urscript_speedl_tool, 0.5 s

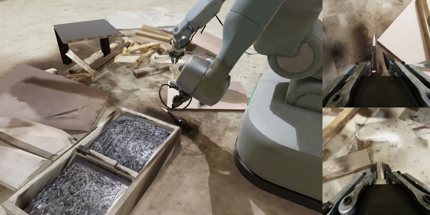R 73 698 1439, -10 85 52, 98 0 19, 14. L 58 698 968, -33 85 41, 78 -1 63, 27. Camera 748, -1 59 81, 100 1 0

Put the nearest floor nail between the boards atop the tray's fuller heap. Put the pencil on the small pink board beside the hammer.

speedl(in_tool([-0.007, 0.000, 0.026, 0.00, 0.00, 0.00]), a=5) # right
rq_move(221) # right
speedl(in_tool([-0.011, -0.019, 0.017, 0.00, 0.00, 0.00]), a=5) # left
rq_move(190) # left
